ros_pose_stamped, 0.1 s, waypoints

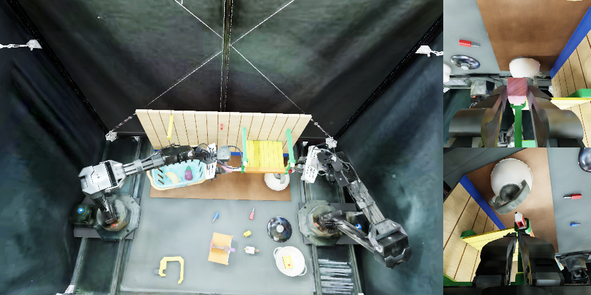R 190 -306 229, 15 42 -90, -94 34 0, 0. L 186 -21 196, -1 -69 -73, 100 0 -1, 22. Camera -216 12 1228, 44 -1 -90, 2 -100 2
right_pose: {position: {x: 0.1904, y: -0.3058, z: 0.2287}, orientation: {x: -0.560, y: 0.797, z: 0.131, w: 0.187}}
right_gripper: {position: 0.0000}
left_pose: {position: {x: 0.1864, y: -0.0206, z: 0.1960}, orientation: {x: 0.656, y: 0.658, z: -0.265, w: 0.258}}
left_gripper: {position: 0.0218}

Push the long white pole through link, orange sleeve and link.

right_pose: {position: {x: 0.1901, y: -0.3053, z: 0.2290}, orientation: {x: -0.562, y: 0.796, z: 0.127, w: 0.186}}
left_pose: {position: {x: 0.1872, y: -0.0400, z: 0.1959}, orientation: {x: 0.655, y: 0.658, z: -0.268, w: 0.257}}
left_gripper: {position: 0.0000}
